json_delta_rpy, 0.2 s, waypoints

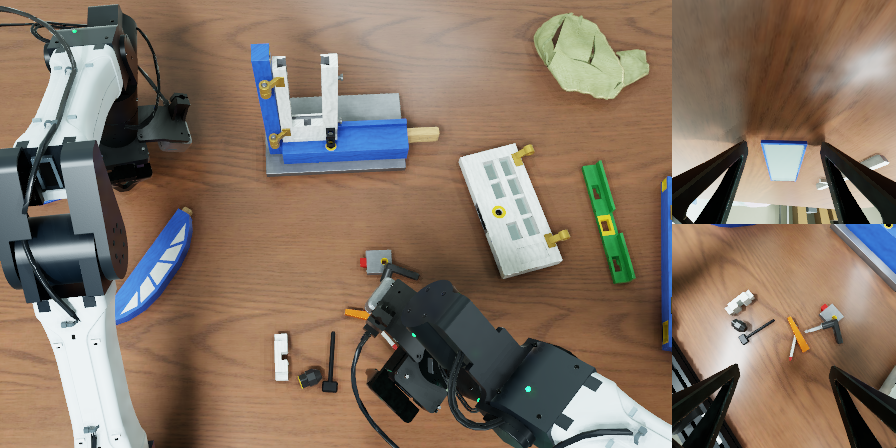R 180 -38 99, 33 41 -85, 78 -62 0, 91. L 449 343 15, -8 24 -97, -95 -32 0, 73. Camera 34 36 901, 34 0 -94, 0 -100 0

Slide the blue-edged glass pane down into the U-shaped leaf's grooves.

{"right": {"position": {"x": 0.1, "y": -0.1, "z": 0.1}}, "left": {"grip": 0.36}}
